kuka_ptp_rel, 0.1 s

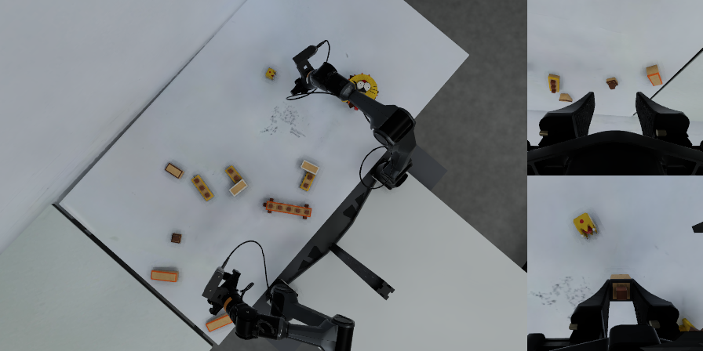R joints -4 109 -82 -1 51 11, 433 -323 56, 22 -2 -98, -20 -98 -3, 31. L joints 31 48 -40 -17 53 28, 213 366 168, 56 10 -82, -18 98 -1, 54. Camera 284 52 1340, 3 -3 -100, -75 -66 0

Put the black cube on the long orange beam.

R: PTP_REL {A1 2.21, A2 -0.33, A3 0.24, A4 -0.58, A5 0.47, A6 1.31}
R: GRIP(0.0)
L: GRIP(54.5)
